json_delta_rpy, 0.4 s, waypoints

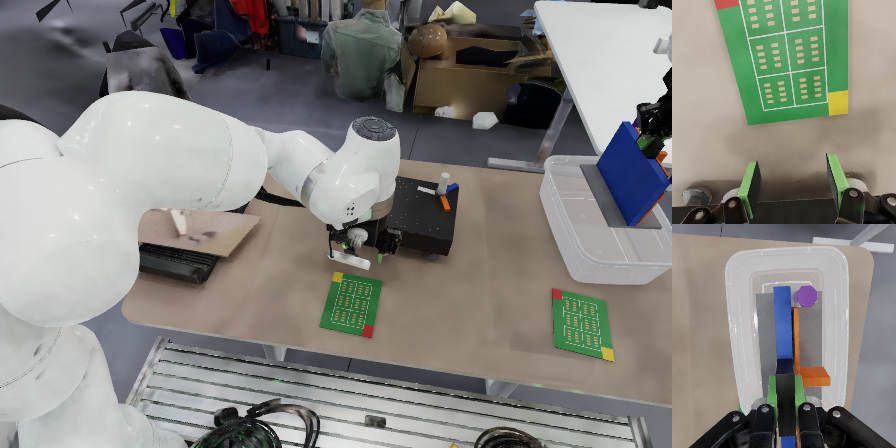R 632 -449 283, 16 2 -99, 12 -99 0, 16. L 438 68 62, 5 0 -100, 7 100 0, 62. Camera -113 37 798, 64 11 -76, 17 -99 0

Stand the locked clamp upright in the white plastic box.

{"right": {"position": {"x": 4.4, "y": 0.7, "z": -74.6}, "rotation": {"roll": 0.1, "pitch": -0.1, "yaw": 0.0}, "grip": 0.00}, "left": {"position": {"x": 0.1, "y": -0.1, "z": 0.3}}}
